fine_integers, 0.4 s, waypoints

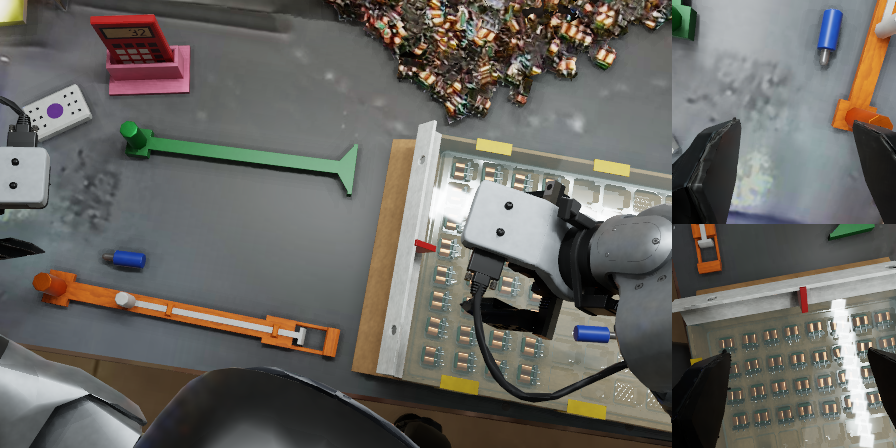R 254 -44 142, -8 49 -87, 99 15 -1, 78. L 108 344 76, 17 -34 -93, -86 -51 3, 61. Camera 100 17 724, 20 11 -97, 47 -88 0
25362,-4412,14198,-17673,-20432,-4597,7825,10835,34382,7606,25130,-14235,4700,6140

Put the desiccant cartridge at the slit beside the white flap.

25354,-4431,14190,-17678,-20425,-4605,7976,20316,42119,6997,29708,-9604,2517,6176
